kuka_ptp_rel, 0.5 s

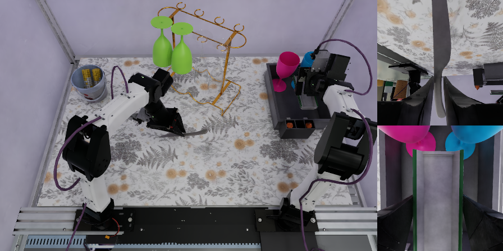R joints -18 103 77 -17 -14 -12, 465 -423 136, 75 1 -66, 1 -100 0, 64. L joints -29 106 89 -71 23 -99, 270 49 134, -13 -35 -93, 94 -34 0, 13. Camera -173 11 945, 50 1 -86, 1 -100 -1

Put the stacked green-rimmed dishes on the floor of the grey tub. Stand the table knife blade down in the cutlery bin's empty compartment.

R: PTP_REL {A1 -0.03, A2 0.08, A3 0.02, A4 0.21, A5 -0.21, A6 -0.02}
R: GRIP(49.5)
L: PTP_REL {A1 -0.14, A2 -0.17, A3 0.15, A4 0.35, A5 -0.27, A6 -0.07}
L: GRIP(0.0)
